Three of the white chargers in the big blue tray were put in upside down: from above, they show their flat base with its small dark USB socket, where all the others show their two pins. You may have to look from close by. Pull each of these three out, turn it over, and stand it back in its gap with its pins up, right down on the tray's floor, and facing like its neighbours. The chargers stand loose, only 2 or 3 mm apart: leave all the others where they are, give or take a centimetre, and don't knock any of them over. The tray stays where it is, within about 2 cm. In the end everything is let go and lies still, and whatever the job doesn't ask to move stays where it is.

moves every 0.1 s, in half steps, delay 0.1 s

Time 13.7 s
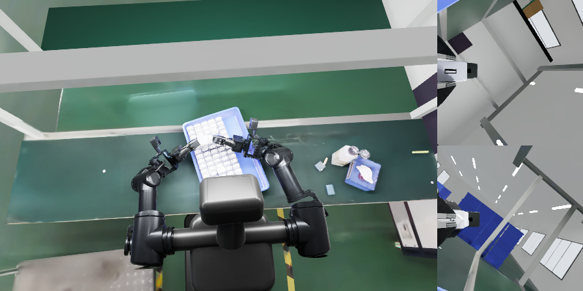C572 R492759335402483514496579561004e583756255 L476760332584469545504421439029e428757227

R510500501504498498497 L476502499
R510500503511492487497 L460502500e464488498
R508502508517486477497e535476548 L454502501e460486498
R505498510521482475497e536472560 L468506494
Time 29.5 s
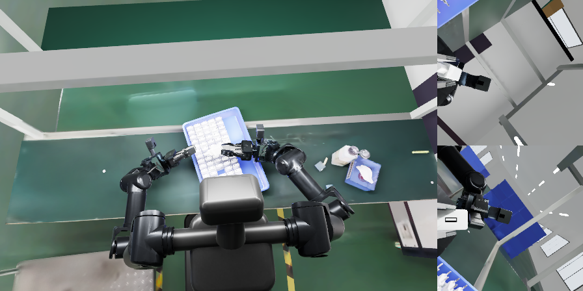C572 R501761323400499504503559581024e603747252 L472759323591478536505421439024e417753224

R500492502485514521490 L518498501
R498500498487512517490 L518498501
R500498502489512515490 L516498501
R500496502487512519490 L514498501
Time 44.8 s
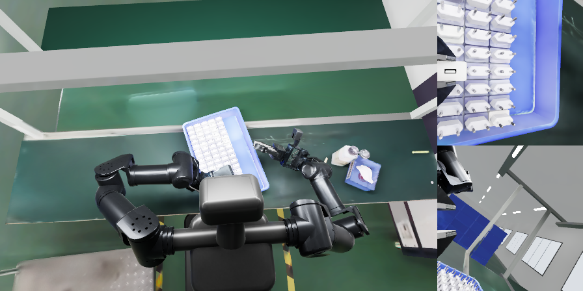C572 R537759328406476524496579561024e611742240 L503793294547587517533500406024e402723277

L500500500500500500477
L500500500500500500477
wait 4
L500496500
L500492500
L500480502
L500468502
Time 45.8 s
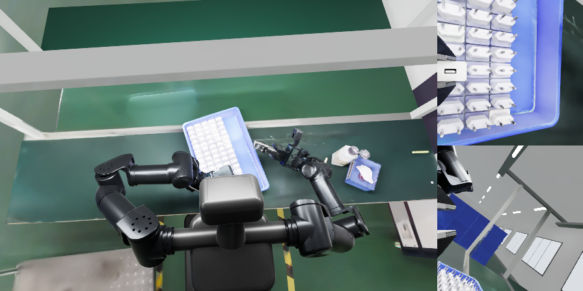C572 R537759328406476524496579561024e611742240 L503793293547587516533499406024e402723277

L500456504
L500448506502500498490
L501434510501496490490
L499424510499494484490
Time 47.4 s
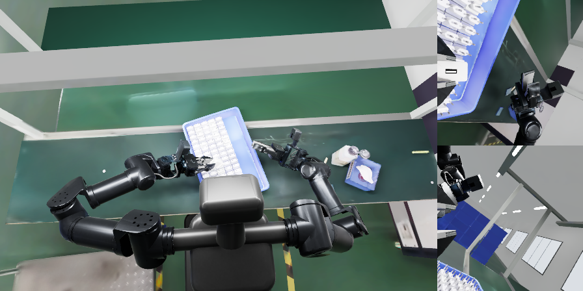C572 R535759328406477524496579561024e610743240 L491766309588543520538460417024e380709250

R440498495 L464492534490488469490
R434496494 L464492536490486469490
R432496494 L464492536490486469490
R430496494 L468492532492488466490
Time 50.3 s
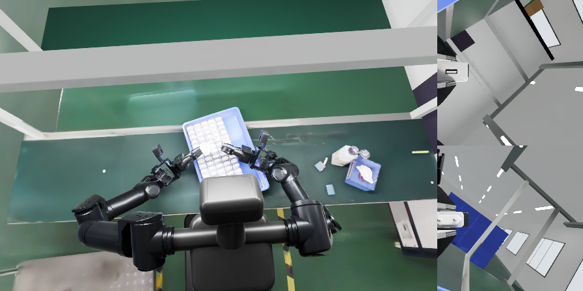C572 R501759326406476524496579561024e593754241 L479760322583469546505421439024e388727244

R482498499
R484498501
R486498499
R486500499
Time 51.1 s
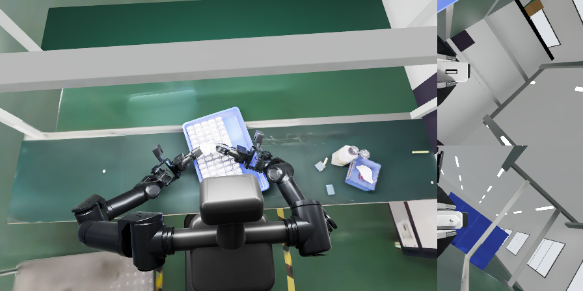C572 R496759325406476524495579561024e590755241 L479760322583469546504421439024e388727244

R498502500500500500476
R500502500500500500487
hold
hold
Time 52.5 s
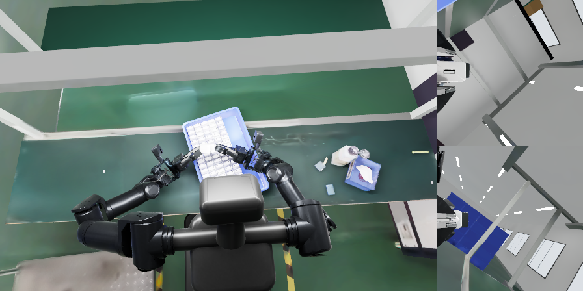C572 R495759325406477523496579562004e590755242 L478760322583469546504421439037e388727244

R512502493519486477497 L456502497
R508498494523482475497 L458496496
R504498492522480473497 L462490496
R503498490524480473497 L464486496500500502532
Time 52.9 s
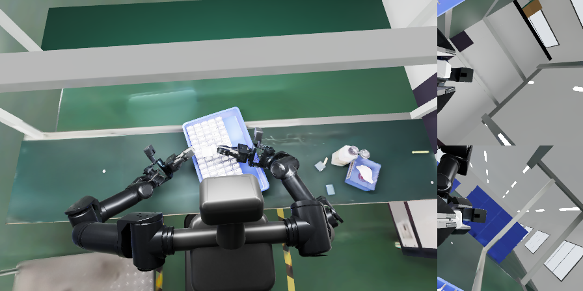C572 R497761323401490511500571570004e596752247 L469760321583469546505421439038e385723242

R505498490524480473497 L466484496500502500532
R505500488522480471497 L466484494500502500522
R505498488522480471497 L466486496500500500506
R505500482524480473497 L468484496
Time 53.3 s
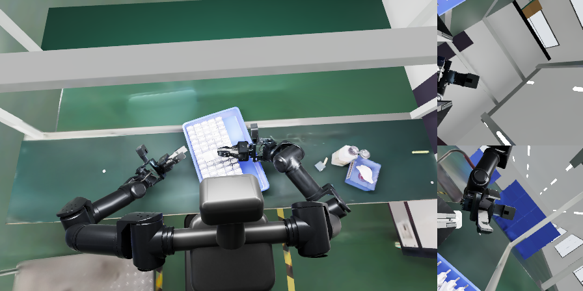C572 R498762320401510496503559581004e602747256 L462757321583469546505421439069e382718241

R507500476524480473497 L472486496
R508502471522480473497 L472486496
R508502473522480473497 L472488496
R508504473522480473497 L474488497
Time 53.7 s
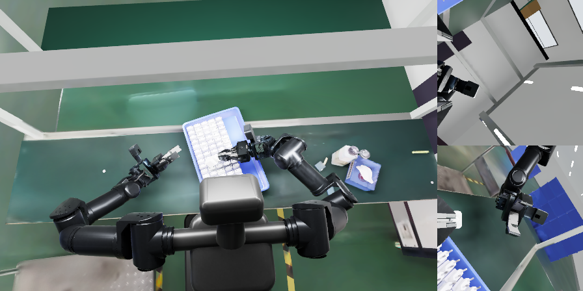C572 R499763314406531485501545589004e607742263 L456754320583469546505421439069e380713239

R508502473524480473497 L476488497
R508502473524480473497 L478490497
R508502471524480473497 L478490497
R508502471522480473497 L480490497
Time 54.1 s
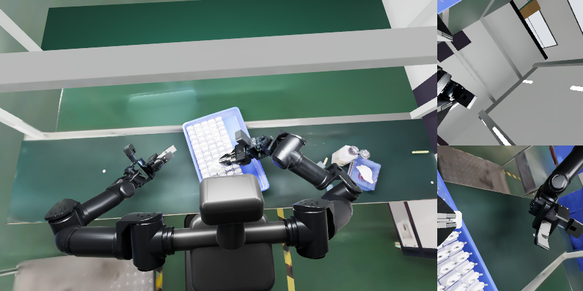C572 R501765309417552480496530595004e609737270 L451752320583469546504421439069e379710238

R506500474522480473497 L480490499
R507500476524480473497 L482492499
R506500474525478475497 L482492499
R506500472523478475497 L486494499
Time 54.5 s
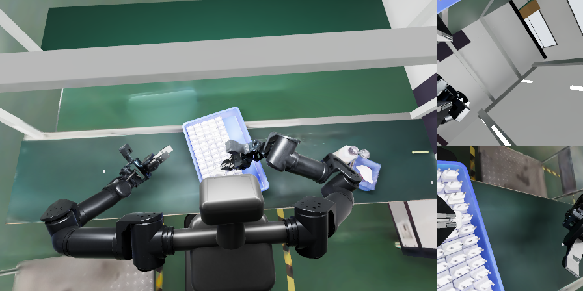C572 R503767303433571479487517598004e608732279 L447751320583469546504421439069e378708238

R506502474522480473497 L486494499
R504500474525478475497 L488494499
R503500474525478475497 L490496501
R501512482517484481497 L492496500
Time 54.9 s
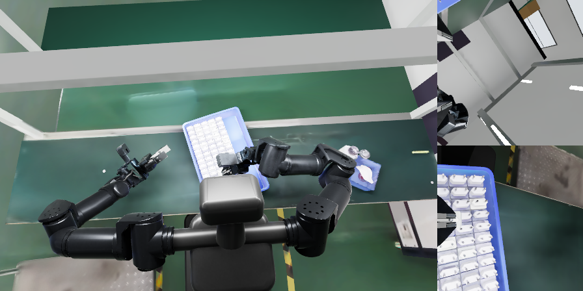C572 R505768297452586483476506597004e604727288 L445750319583469546504421439069e377706237

R496520492511488489497 L494496500
R502524496508494492497 L496496500
R502520498506496494497 L496498498
R500516500504496496497
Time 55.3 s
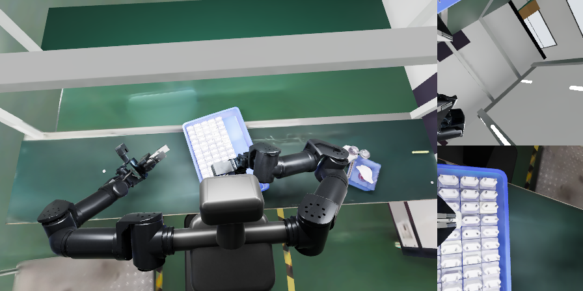C572 R505773294461591486469502595004e600724294 L444749319583469546504421439069e377706237

R498514504
R498512504
R500510504504500500497
R500512502e498488508
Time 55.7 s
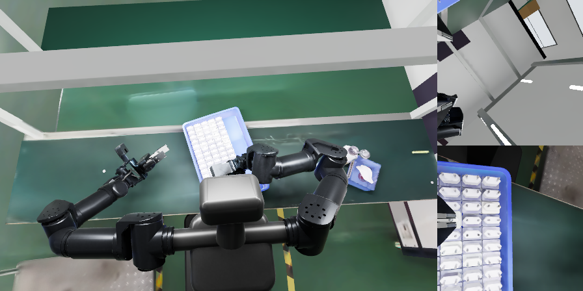C572 R505775294462592486467501595004e599723295 L444749319583469546504421439069e377705237

R500512502502500498497e499488510 L498498500
R503504510
R500500504
hold
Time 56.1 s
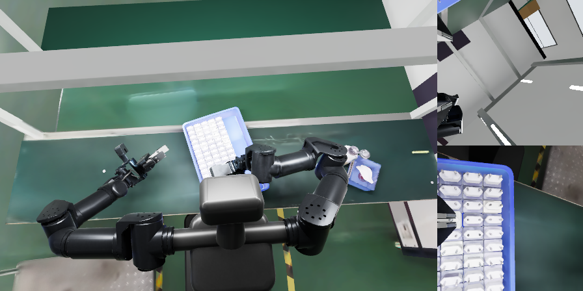C572 R505777295463592487467500595004e599722296 L444749319583469546504421439069e377705237

hold
R500504502
R500510500
R500510502
R502512502
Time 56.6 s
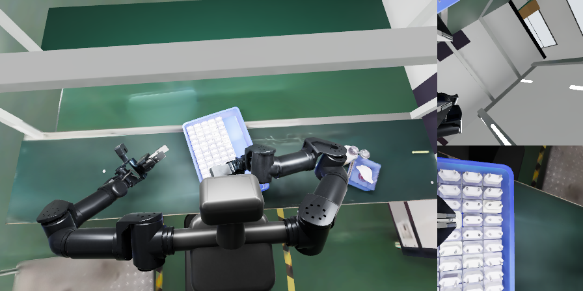C572 R505778294463592487467500594004e599722296 L444749319583469546504421439069e377705237

R502512502
R502514502
R502514502
R502516502e504492504
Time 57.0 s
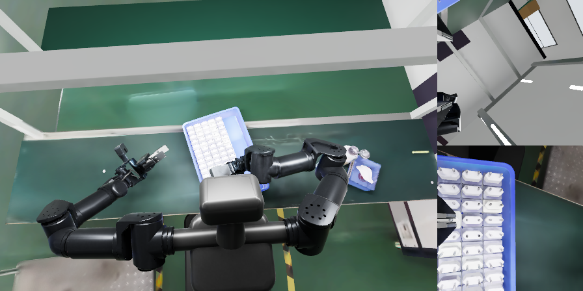C572 R505780294463592487467500594004e599723295 L444749319583469546504421439069e377705237

R502514502e504490504
R504512508
R502514506
R502514504
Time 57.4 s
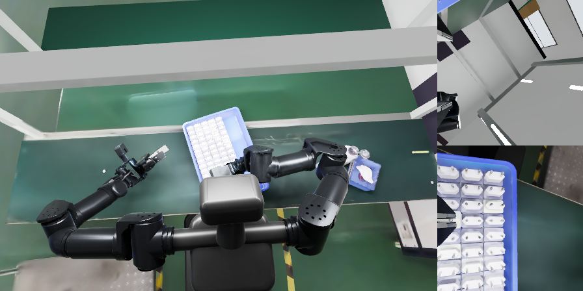C572 R505783294463592487467500594004e600722295 L444749319583469546504421439069e377705237

R502514502
R502514502
R504514502
R504514502
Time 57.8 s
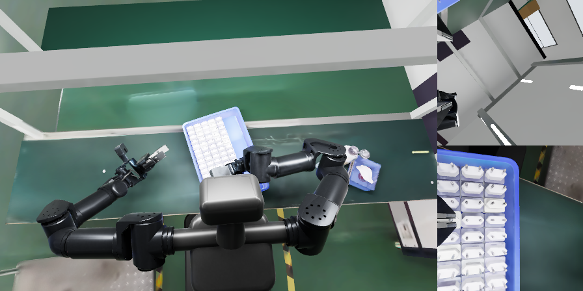C572 R505786294463592487467500594004e600723295 L444749319583469546504421439069e377705237

R502514502
R502514502
R502514502
R502516502
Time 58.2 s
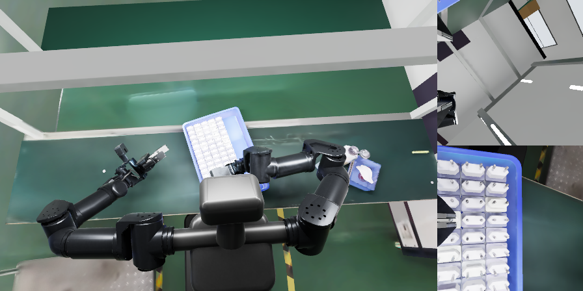C572 R505788294463592487467500594004e600723295 L444749319583469546504421439069e377705237

R502514502e502494504
R502514502e502494504
R502512506
R502514504
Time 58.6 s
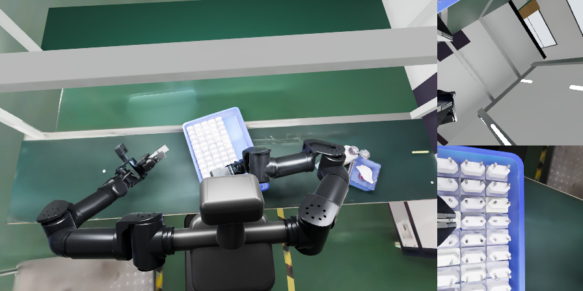C572 R505791294463592487467500594004e600723295 L444749319583469546504421439069e377705237

R502514504
R502514502
R502514502
R502512502
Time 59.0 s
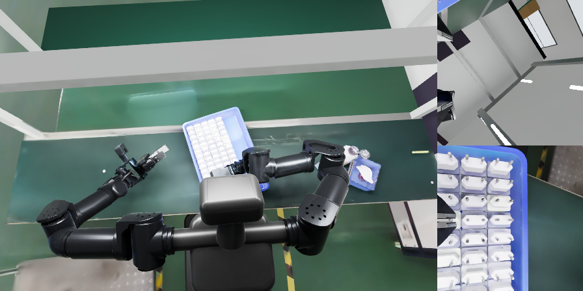C572 R505793294463592487467500594004e600723294 L444749319583469546504421439069e377705237

R502512502
R500508502
hold
hold
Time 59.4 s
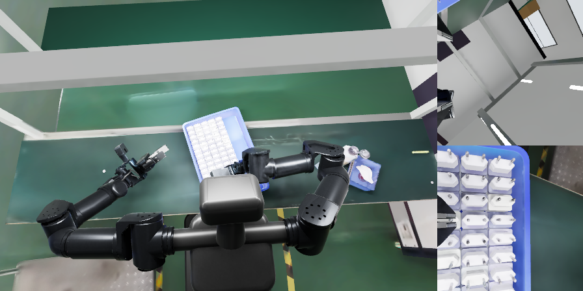C572 R505795294463592487467500594004e600724294 L444749319583469546504421439069e377705237

hold
R502502502500500500514
R502502502500500500512
R502490500500500500509
R500478500
R502456506
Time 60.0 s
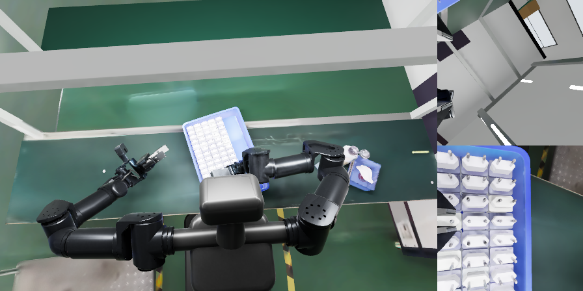C572 R505794294464592487467500594014e600723294 L444749319583469546504421439069e377705237

R505440510
R515422521502500502525
R526412527502500502525
R540418542504502504517
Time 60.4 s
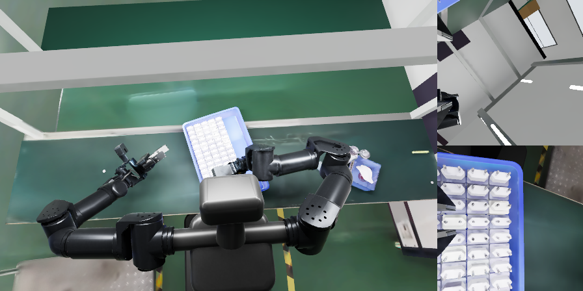C572 R508782295464592486467502594029e603718295 L444749319583469546504421439069e377705237

R549428549504500508505
R557452551503502510540
R559470553503502512540
R557482547501502512529
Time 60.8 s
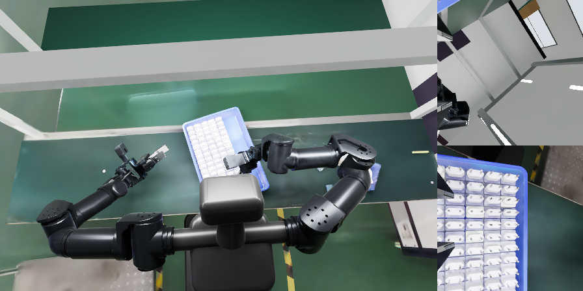C572 R517770303457589486466498594059e615708290 L444749319583469546504421439069e377705237

R561484547499504512511
R561484547499504512500
R561484549501504510500
R559484547501502512500
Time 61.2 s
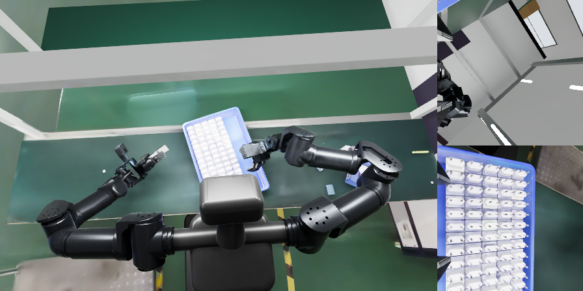C572 R527767312449585486467496594079e626701279 L444749319583469546504421439069e377705237

R561484547499502514500
R561486545499504512500
R559486545499502510500
R559482545499502512500
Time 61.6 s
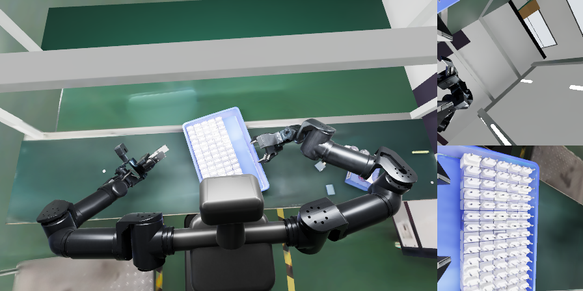C572 R538763321441579485467493594079e631697272 L444749319583469546504421439069e377705237

R557484547501502512500
R555486543501502510500
R546486535499502510500
R538488530498502508500
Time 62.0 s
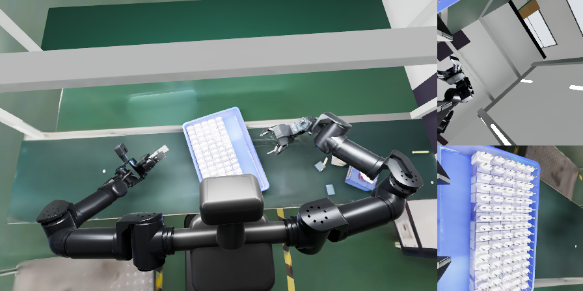C572 R549760329434573484468491594079e632696270 L444749319583469546504421439069e377705237

R531490524500502506500
R525490521500500506500
R515494511
R511496509500500502500
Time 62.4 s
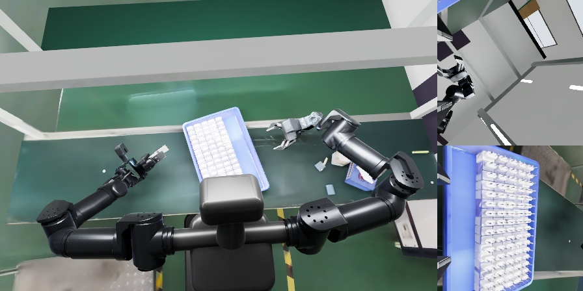C572 R555759333431570485469490595079e632696269 L444749319583469546504421439069e377705237

R509494510500500504500
R511492511
R509494510500500504500
R507492510e498512500
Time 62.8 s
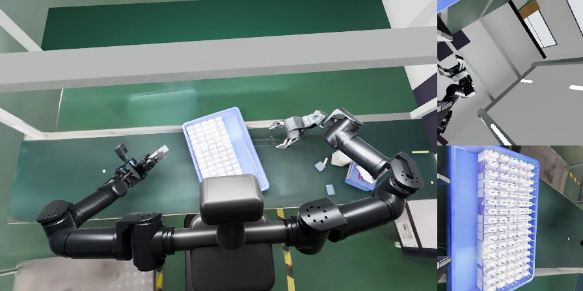C572 R557758335429569485470490595079e632696269 L444749319583469546504421439069e377705237

R508494508
R506498506500498504500
hold
hold
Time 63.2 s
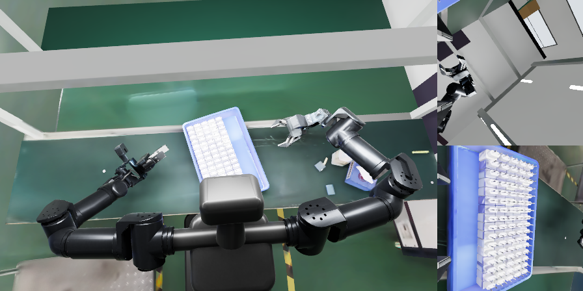C572 R559758337428568485470489595079e632698269 L444749319583469546504421439069e377705237

R498496500
R498496500
hold
hold
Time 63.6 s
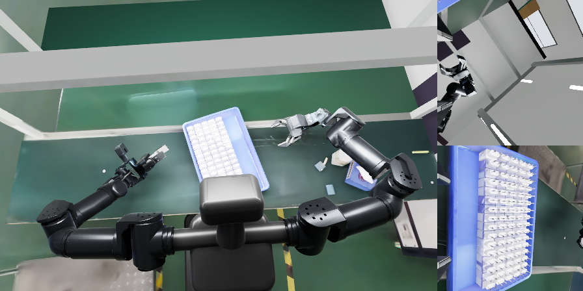C572 R559757337428568485469489595079e632698270 L444749319583469546504421439069e377705237

hold
hold
hold
hold
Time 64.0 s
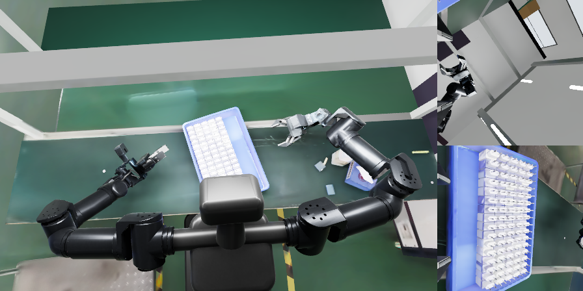C572 R559757337428567484469489594079e632698270 L444749319583469546504421439069e377705237

hold
hold
hold
hold
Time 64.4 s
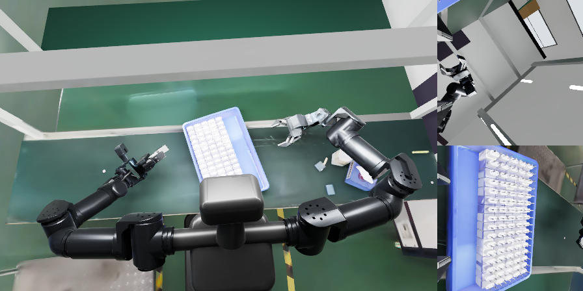C572 R559757337428567484469489594079e632698270 L444749319583469546504421439069e377705237

hold
hold
hold
hold
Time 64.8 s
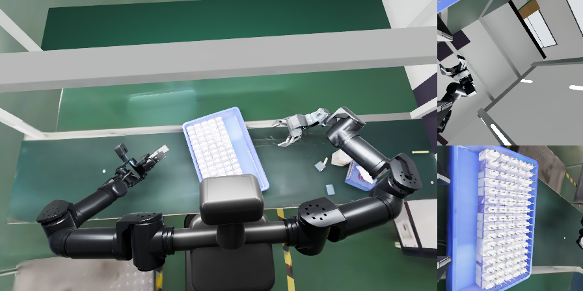C572 R559757337428567484469489594079e632698270 L444749319583469546504421439069e377705237

done
